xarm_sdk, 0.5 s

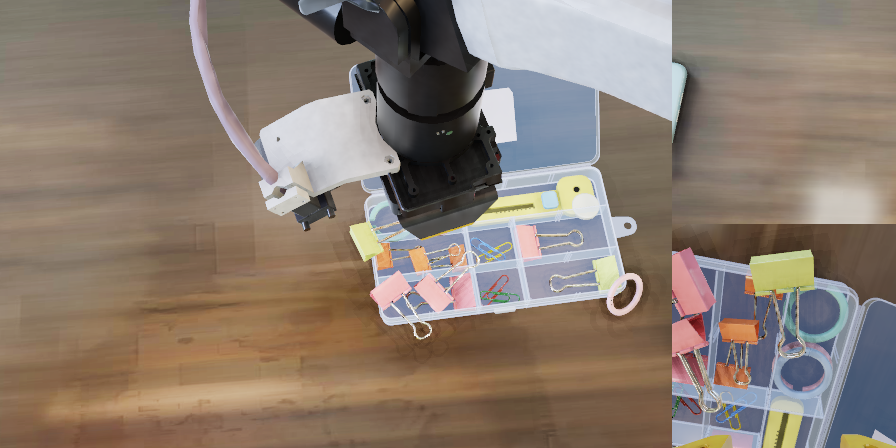R 280 -31 89, -2 1 -100, 97 24 -2, 31. L 270 354 321, 48 -1 -88, -1 -100 1, 94. Camera 12 17 707, 37 1 -93, -7 -100 -4
right.set_servo_cartesian([280.5, -30.8, 89.1, -178.9, -0.6, 104.0])
right.set_gripper_position(280)
left.set_servo_cartesian([269.6, 354.0, 321.5, 179.6, -28.8, -0.2])
left.set_gripper_position(849)

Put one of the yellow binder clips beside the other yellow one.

right.set_servo_cartesian([274.1, 6.1, 81.6, -178.8, -1.6, 108.3])
right.set_gripper_position(286)
left.set_servo_cartesian([269.6, 353.9, 321.7, 179.6, -28.8, -0.2])
left.set_gripper_position(850)
